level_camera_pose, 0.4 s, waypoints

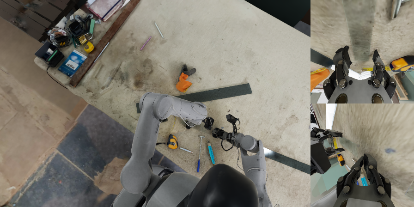R 350 1399 210, -61 69 39, 70 70 -15, 0. L 209 1401 266, 0 100 0, -38 0 -92, 65. Camera 1413, 0 96 27, 100 0 0
R588850302439569539570570485000 L552850316500600500462500408065

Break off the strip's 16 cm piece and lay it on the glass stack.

R588851302440570538570569484000 L552850317500600500462500407024
